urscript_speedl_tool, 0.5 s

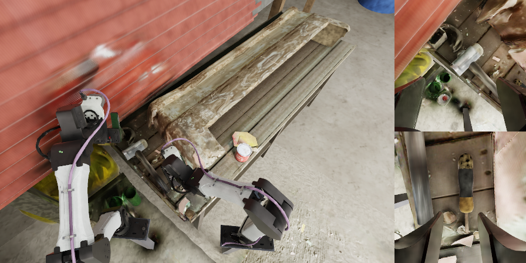R -72 878 346, -40 72 56, 81 0 58, 41. L -303 654 423, 5 57 82, 100 -2 -5, 87. Camera 965, 2 84 54, 100 -3 0

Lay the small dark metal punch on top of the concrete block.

speedl(in_tool([-0.006, 0.005, 0.026, 0.02, 0.01, 0.00]), a=5) # right
rq_move(137) # right
speedl(in_tool([0.000, 0.000, 0.000, 0.00, 0.00, 0.00]), a=5) # left
rq_move(0) # left
